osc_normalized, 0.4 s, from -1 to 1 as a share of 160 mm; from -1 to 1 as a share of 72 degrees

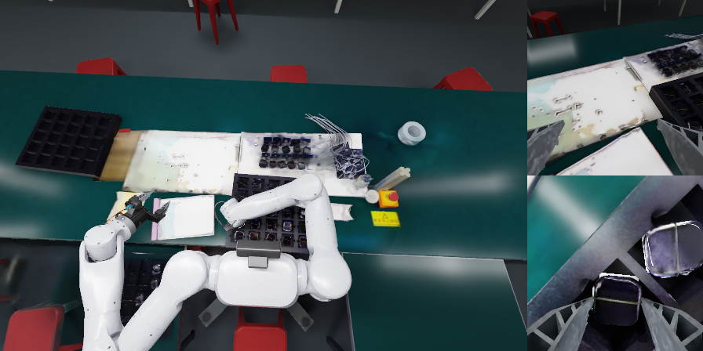R 210 110 50, 1 0 -100, 69 -73 1, 42. L 247 403 316, 75 -32 -59, -37 -93 3, 83. Camera 41 -3 1231, 33 0 -94, 4 -100 1

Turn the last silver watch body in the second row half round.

[-0.004, -0.004, 0.189, 0.002, 0.005, 0.074, 0.24, 0.000, 0.000, 0.000, 0.000, 0.000, 0.000, -1.00]
